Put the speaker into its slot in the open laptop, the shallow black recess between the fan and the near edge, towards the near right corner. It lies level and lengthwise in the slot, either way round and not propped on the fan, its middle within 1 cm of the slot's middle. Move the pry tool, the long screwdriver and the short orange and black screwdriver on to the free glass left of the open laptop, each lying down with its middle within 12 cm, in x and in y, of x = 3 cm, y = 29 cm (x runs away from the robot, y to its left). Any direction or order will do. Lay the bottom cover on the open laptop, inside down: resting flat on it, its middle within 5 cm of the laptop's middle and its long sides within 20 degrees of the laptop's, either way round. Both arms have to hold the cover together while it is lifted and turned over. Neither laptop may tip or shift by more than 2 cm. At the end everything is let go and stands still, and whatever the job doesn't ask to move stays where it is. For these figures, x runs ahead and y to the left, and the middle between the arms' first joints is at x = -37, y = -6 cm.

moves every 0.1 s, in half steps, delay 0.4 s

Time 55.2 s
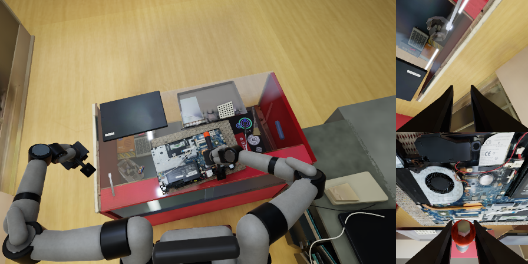C562 R509774360490590541404502472028e578683301 L369741338487598511435500424023e391663256

R429498470
R430500472501496502490
R432500470
R431498469500494503490
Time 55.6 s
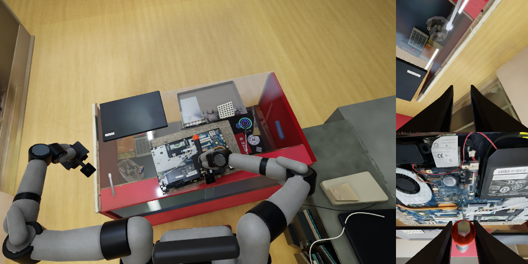C562 R496774356489590542405502470028e574688305 L369741338487598511435500424023e391663256

R428496473
R432498475
R433500472498496501490
R434504474
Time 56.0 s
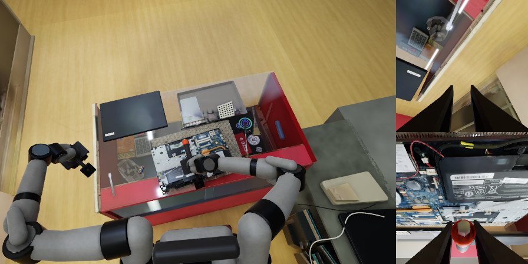C562 R483774350488590542405502468028e568692308 L369741338487598511435500424023e391663256

R435500475500496500490
R432498470
R431500473501496502490
R435502475
